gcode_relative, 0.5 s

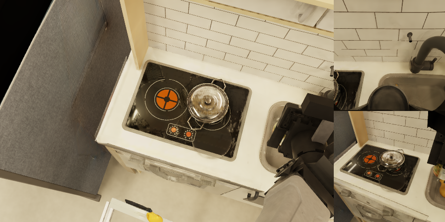R 382 -198 172, 81 3 -59, 2 -100 -2, 60. Camera 149 -3 819, 29 10 -95, 30 -96 -1

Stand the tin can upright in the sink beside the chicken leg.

G91 G1 X-5.1 Y-53.3 Z-25.5 A0.4 B-1.7 C-1.2 S43.6
